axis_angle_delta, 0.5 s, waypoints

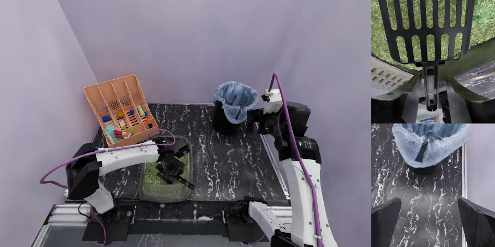R 289 -326 348, 91 1 -41, 8 -98 17, 88. L 152 12 97, 8 -7 -99, 79 -60 11, 35. Camera -129 -14 809, 65 -1 -76, 1 -100 2

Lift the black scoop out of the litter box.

right position: 0.0 0.0 0.0
left position: -0.3 0.4 -2.5; rotation: 0.84 0.55 0.00 4.8; gripper: 3.4
